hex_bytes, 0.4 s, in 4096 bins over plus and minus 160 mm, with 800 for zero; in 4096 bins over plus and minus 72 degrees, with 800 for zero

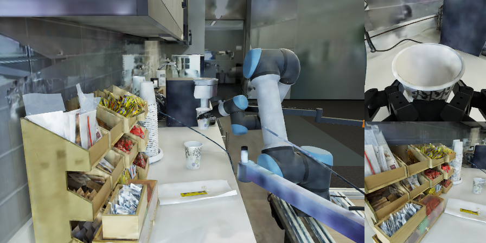R 123 388 1715, -61 43 67, 74 1 67, 75. Camera 542, 0 23 97, 100 0 0

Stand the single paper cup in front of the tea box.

8FB4DE4B78628077CD1F4
